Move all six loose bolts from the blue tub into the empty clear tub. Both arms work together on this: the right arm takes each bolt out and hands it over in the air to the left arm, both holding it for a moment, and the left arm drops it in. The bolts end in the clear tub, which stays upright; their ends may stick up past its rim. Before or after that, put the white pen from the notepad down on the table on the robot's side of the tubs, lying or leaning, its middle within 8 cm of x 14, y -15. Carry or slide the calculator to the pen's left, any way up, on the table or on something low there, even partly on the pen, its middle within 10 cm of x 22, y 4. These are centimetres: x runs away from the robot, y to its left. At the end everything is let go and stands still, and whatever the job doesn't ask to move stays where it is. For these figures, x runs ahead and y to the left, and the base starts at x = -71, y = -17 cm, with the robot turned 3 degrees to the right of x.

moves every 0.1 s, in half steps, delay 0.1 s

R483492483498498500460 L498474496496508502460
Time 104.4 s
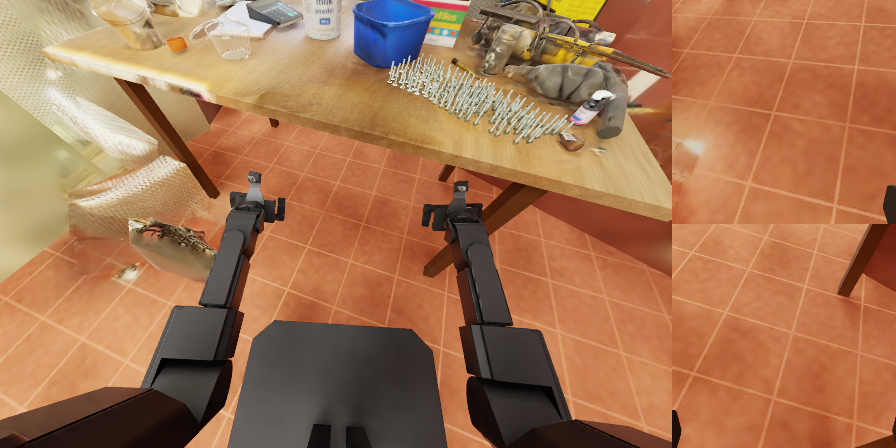C558 R583628347516551584598484491099e579607228 L446630354496553585599514496099e432607237

R470484464498496500460 L502448494494518504460
R453476448500492500460 L488414497498522508460
R445474443498490500460 L474406497499522512469
R443468447500490500471 L478402501501522512485
R441444445500488500487 L480384501499528512500
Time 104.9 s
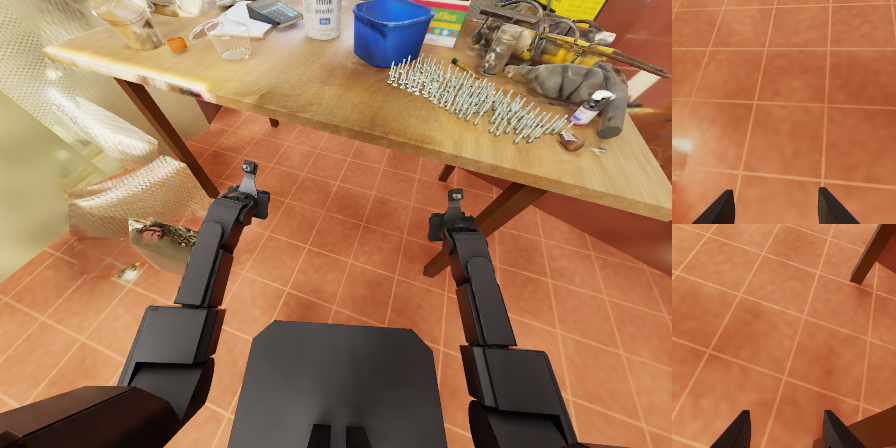C558 R575627337512556582599484497027e579607221 L447619351508561579597514479035e424604238

R437428439496484500500 L478372497497534512500
R448394457498482500500 L468358500501534516500
R463376474498480500500 L470360498499532516500
R482362493500480498500 L476368493497532514500
R490352509504480498500 L476370495497532514500
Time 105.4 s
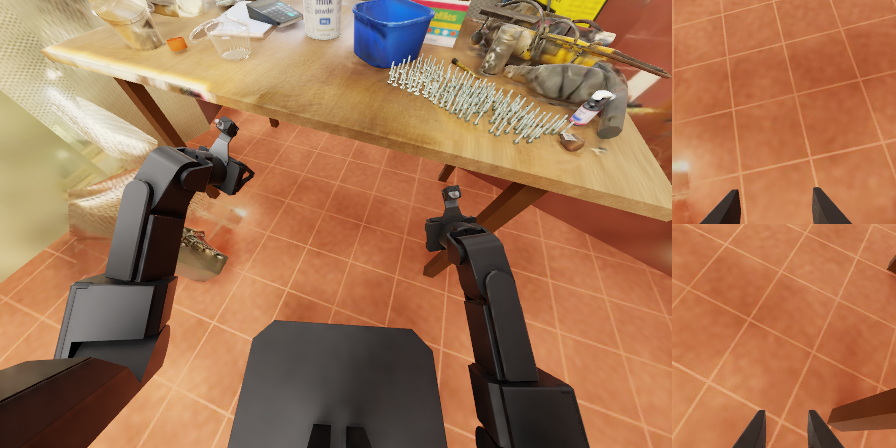C558 R562612324499566575598486514019e580606216 L446592347528569566585514449033e407592249

R489346513506482500500 L472372496495532516500e401388562
R490356507504482498500 L474374493495532516500e397370560
R490358505504482498500 L465384486493530522500
R494358504502482498500e671382625 L475388483493530516500
R490358505502482500500e738298637 L477392481493530512500e419340520
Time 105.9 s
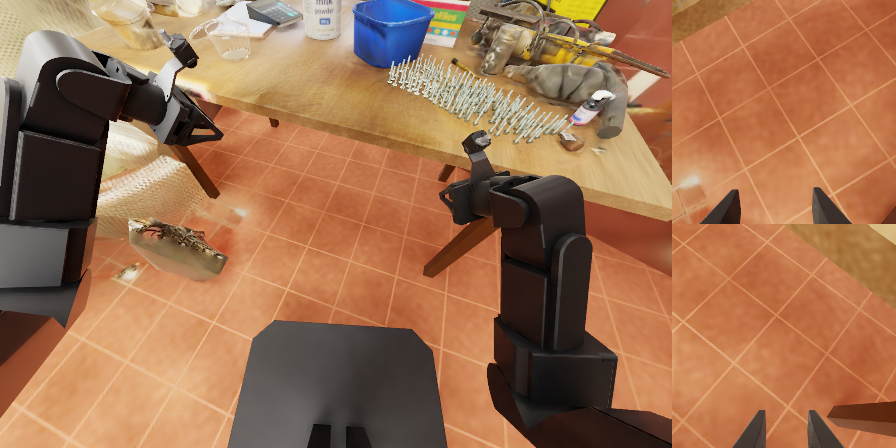C558 R557582324483571568595493531019e593598237 L443562343542577549563514424033e387567263

R506372492499476480500 L459396474491526519500e414316501
R491370490499474486500 L446398465491522521500
R469376490496472498500e567318580 L458402460493522514500
R481378489496472494500e549326555 L459410454493520512500
R493374490496474494500 L451412449493518514500e471338448
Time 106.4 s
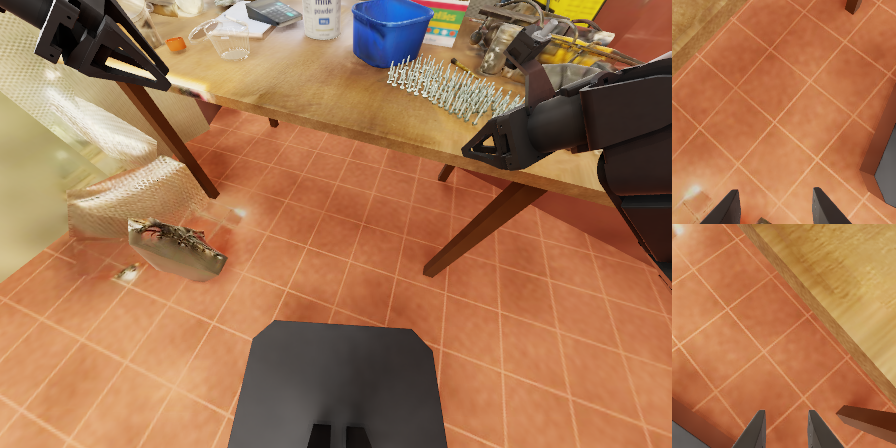C558 R554553321471578555585495552019e629552263 L440535332548583528537510408033e373529264

R487384491492474496500 L447414445493516512500
R486390495490474499500e511374517 L448416437491516511500
R500414504496486498500 L451432443493512510500
R509438512500496500500 L455438440492510506500e510378423
R498464502494492502500e502454498 L453438440494508506500e514386421
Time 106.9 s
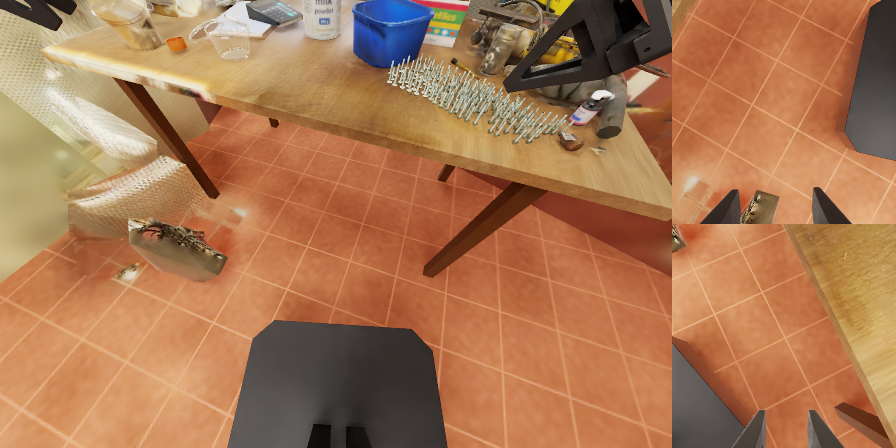C558 R550529317461583540571499570019e633523269 L435517319545588514518506402033e371498254

R500468504e506452494 L460456456496504502500e511424439
R510478507 L466456460496504504500e519422445
R506494504 L476496465494506504500
R502494504e507460488 L489506487496504508500
R500492504e509448481 L498504496496504506500
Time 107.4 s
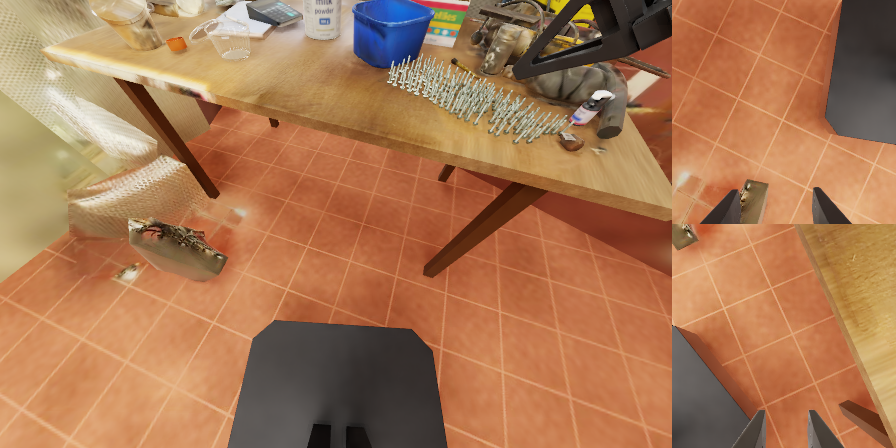C558 R549527317459583538569501573019e634517267 L428509309545589509513504401033e373482242

R508484496e509438479 L500482494e500476502
R502462496e505432486 L498462496e500470496
R502460500 L500462498
R502478496 L498466500
R500482496e502458492 L493496488500502500500
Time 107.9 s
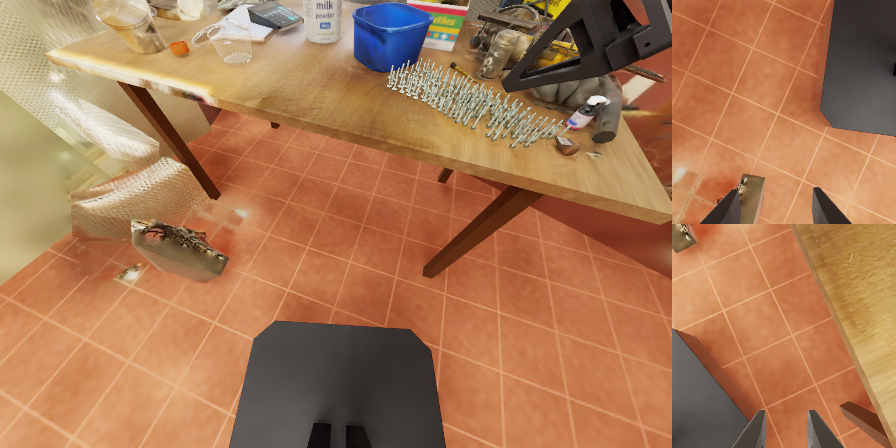C559 R550529318459583538570501572019e636512264 L428510308543590507511502401033e373482242

R500484494e503454490 L493500488
R504484494e503454490 L495492488
R500472494e502452492 L496478494e498482496
R500474496e500450494 L496468496e500476498
R500470498 L498470500
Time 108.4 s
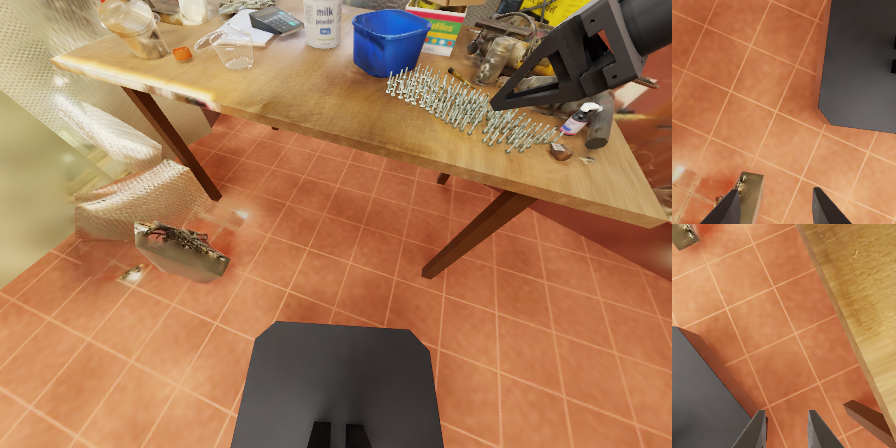C559 R549536316459584537570502572019e636513261 L427515306543590505509501400033e371486241

R502482498 L496476502
R500488498 L492496492500504502500
R500490496e502464494 L494498492
R500490494e502462494 L496490494
R502488492e502462496 L496476494e496482494
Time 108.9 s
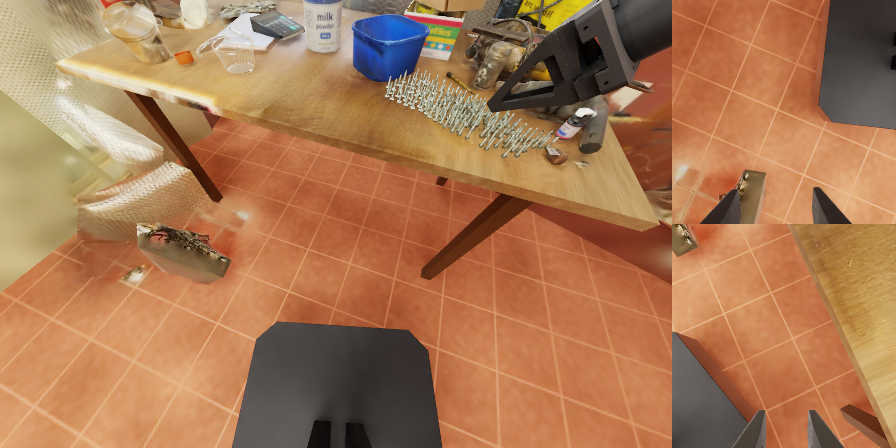C559 R551538316459583538570501571019e638511259 L428516306542591505507502400033e372486241

R502480496e502462496 L496472494
R502478496 L495484490
R500476496e500466498 L493486490e494488492
R498480494e500466498 L494480492e496484494
R500484494 L493490490500502498500
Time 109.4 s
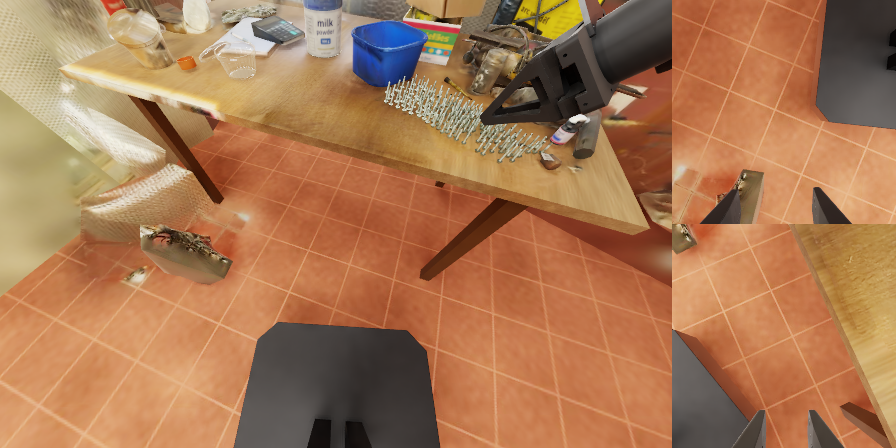C559 R546541315460583538570501571019e633510257 L423517303542591505507502400033e367486239

R500480496 L493488490
R500482496 L494486492
R500488496 L493496490498502498500
R500490496 L493494490
R500496494 L494492492
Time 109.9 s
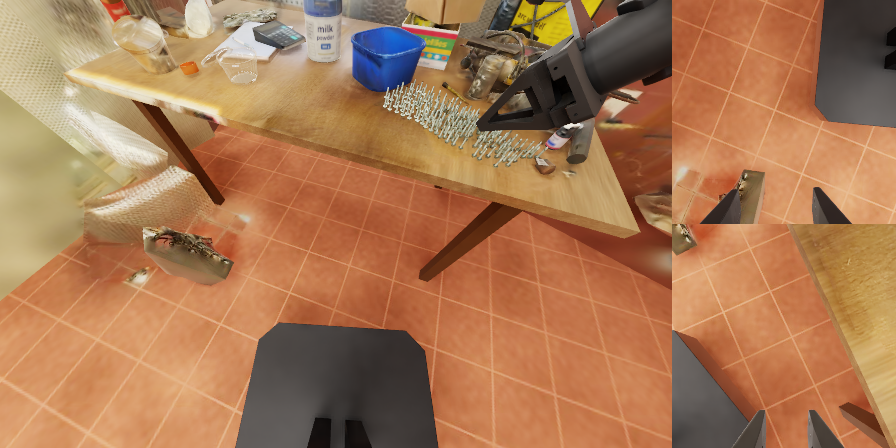C558 R549545318460583539571501571019e636512260 L426520306543590504505502400033e369490242

R499496492 L493494490
R499492492 L493492492
R500492496 L493500488498502498500
L493494492
L493502488
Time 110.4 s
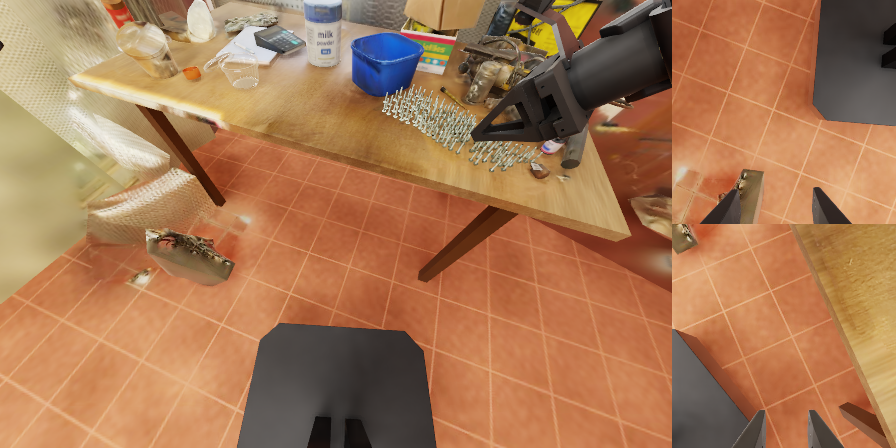C559 R551546315460583539570501571019e637511257 L427520302543590503504502400033e370489240

L493494490
L493502488498502500500
L493498492
L495494492
L493500490
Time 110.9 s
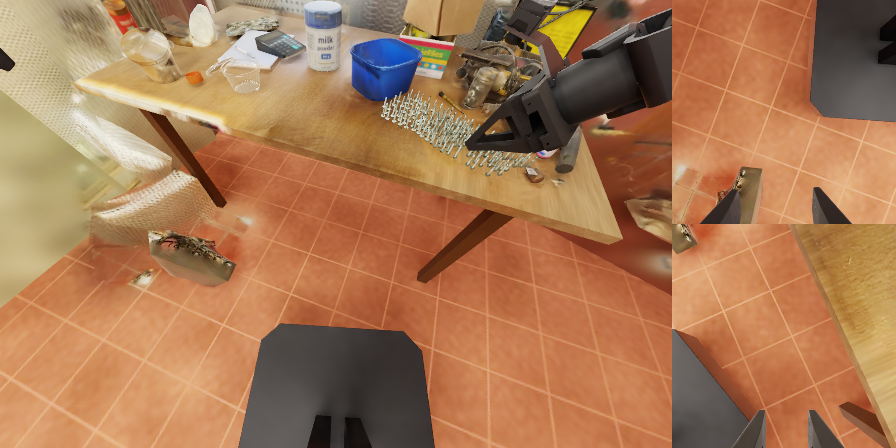C559 R550550315460583538570501572019e637513258 L426523300542591503504501400033e369491238

L493500490
L494498492
L496500496
L496504496
L496508494
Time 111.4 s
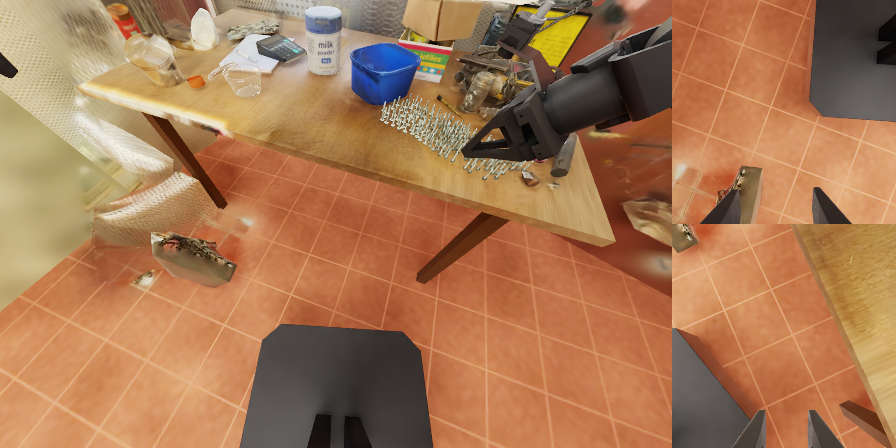C559 R550553315460583538570501571019e637514258 L425524300542591503503501400033e368492238

L496508494
L498508494
L496508496
L496508496
L498504498
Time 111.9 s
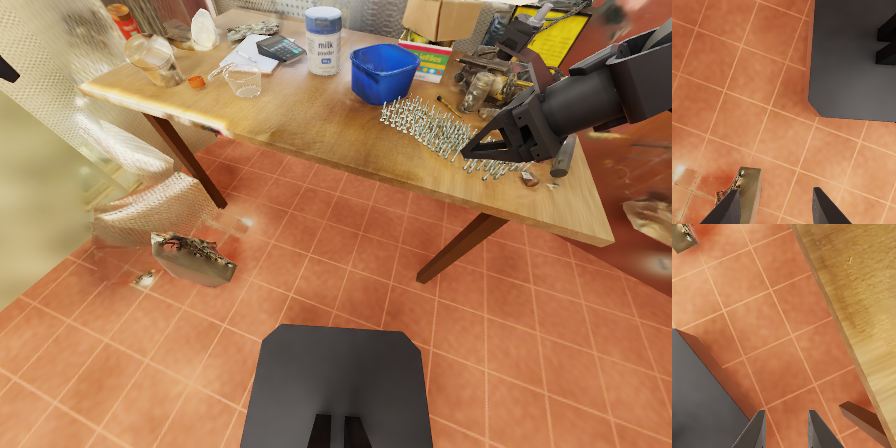C559 R550554315460583538570501571019e637514258 L424526300542591502503501400033e368493238

hold
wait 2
B504502498
B509504497
B513506496
B517508495
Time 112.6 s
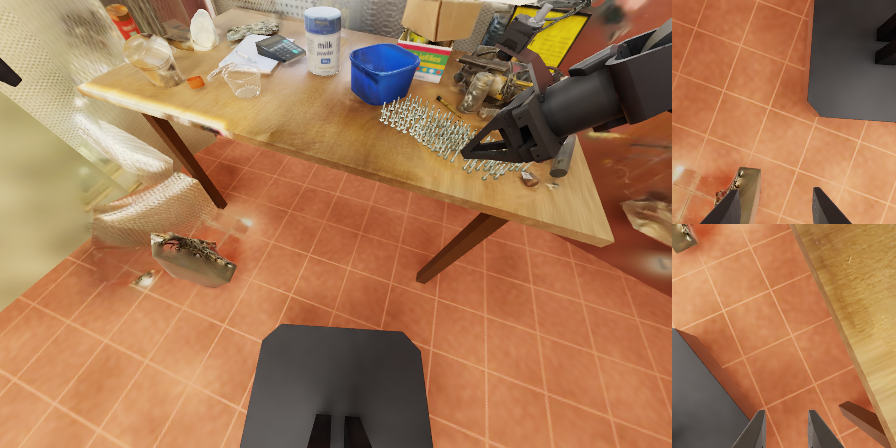C559 R548555319460583538570501571019e635515262 L422527304542591502503501400033e365495242

B519509495
B519509495
B519509495
B519510496
B519510496
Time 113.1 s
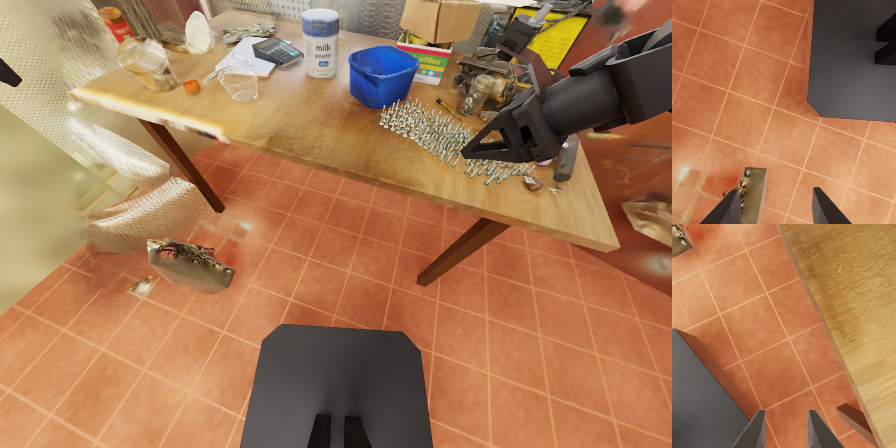C558 R552557319460583538570501572019e639517262 L427529303542591502504501400033e370497241

B519510495
B519510495
B519509495
B519509495
B519509496
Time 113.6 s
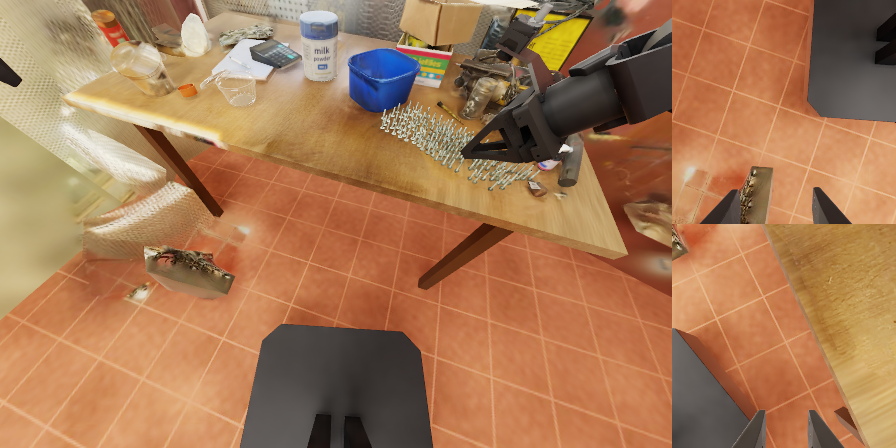C559 R550557313460583538569501572019e638517257 L425529297542591502504501400033e369497234

B519509496
B519510495
B519510495
B519510495
B519510495
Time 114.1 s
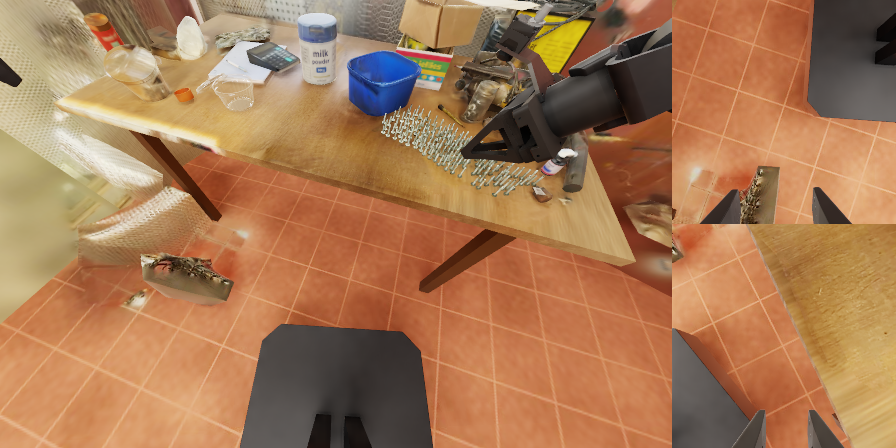C559 R554554317460583538570501572019e641514260 L428526302542591502504501400033e371494239

B519509496
B519509496
B519509495
B519509495
B520510495
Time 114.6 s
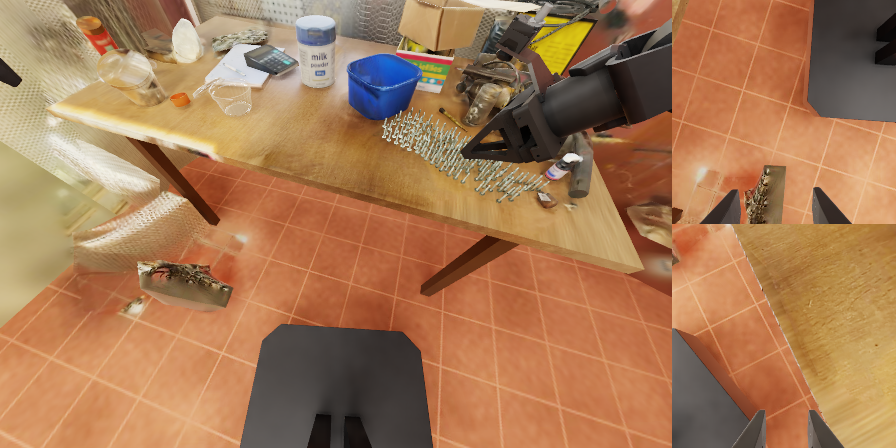C559 R549554317460583538570501572019e637514260 L424526302542591502503501400033e367494239

B520510495
B520510496
B519510496
B519510495
B519509495
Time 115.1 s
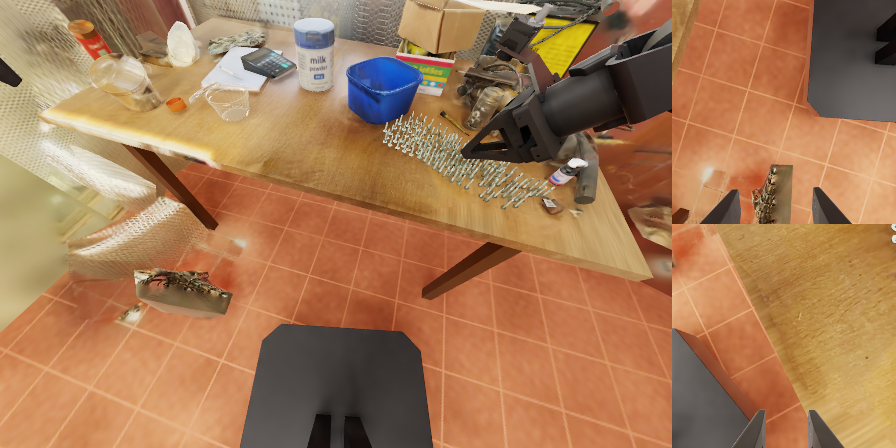C559 R551554316460583539571501571019e638514258 L426526301542591502503501400033e368494240

B519509495
B519509495
B519509495
B519510496
B519510496
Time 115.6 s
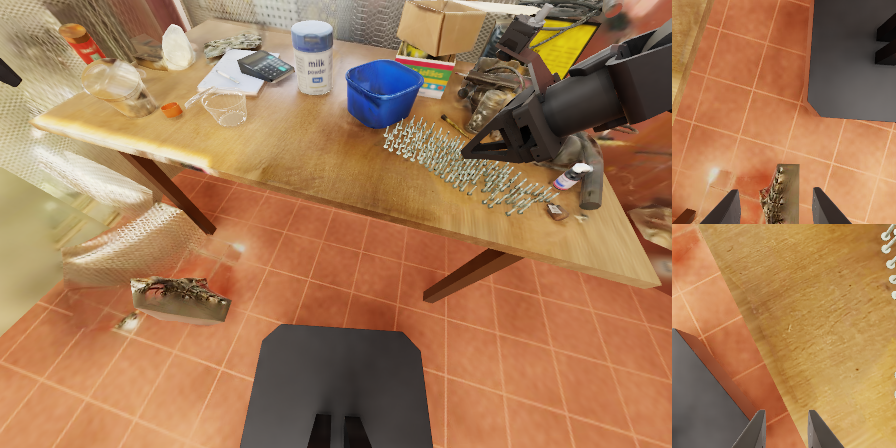C559 R551555316460583538570501571019e638515259 L426527301542591502503501400033e369495239

B519510495
B519510495
B519510495
B519509495
B519509496
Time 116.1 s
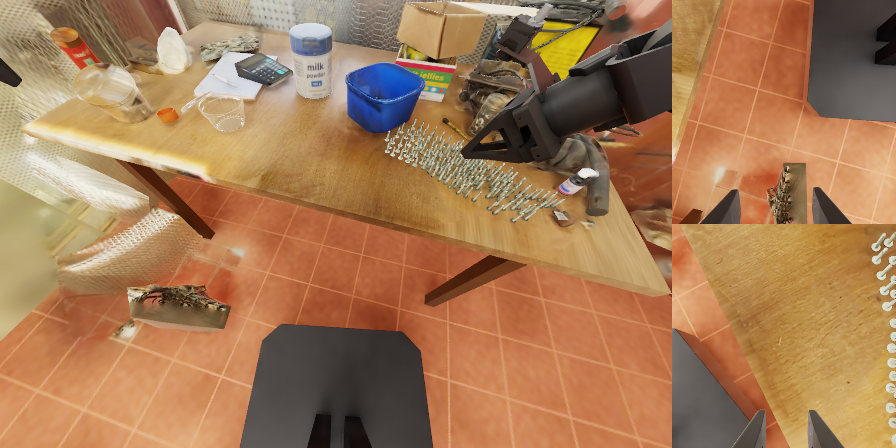C559 R550555317460583538570501572019e637515260 L424527301542591502504501400033e368494239

B519509496
B519510495
B519510495
B519510495
B519510495
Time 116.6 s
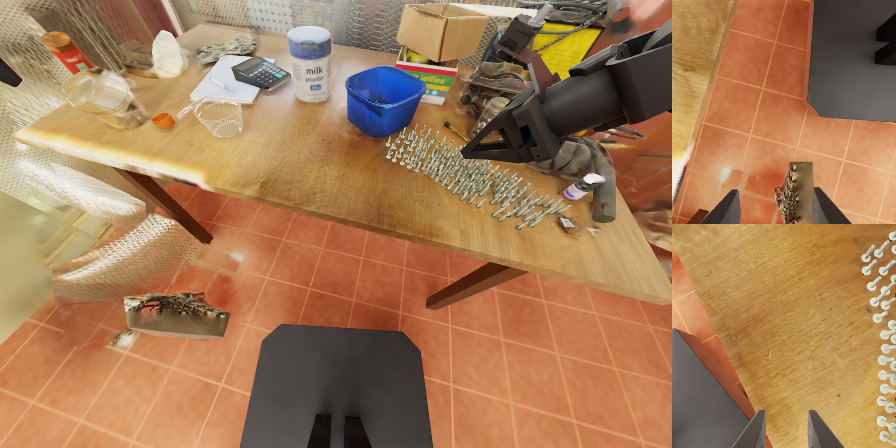C558 R547553317460583538569501572019e634513261 L422526300542591502504501400033e365493237

B519510495
B519510496
B519509496
B519509495
B519509495
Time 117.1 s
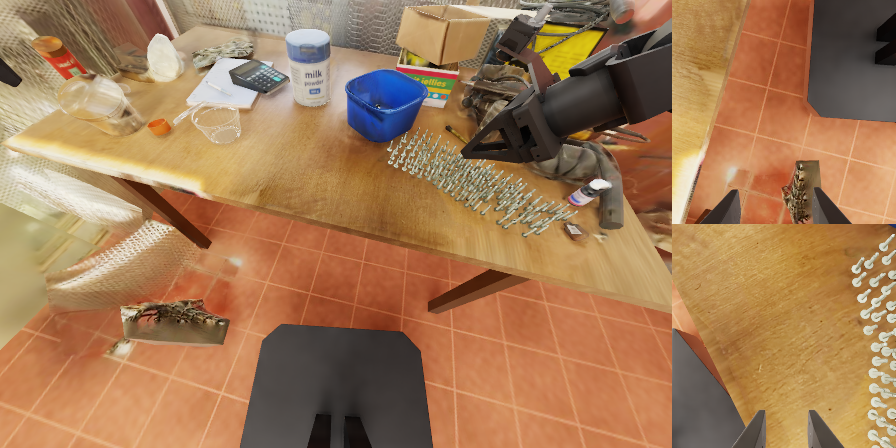C559 R548554316460583539570501571019e635515259 L422527301542591502503501400033e365494239

B519510495
B519510495
B519510496
B519510496
B519509495
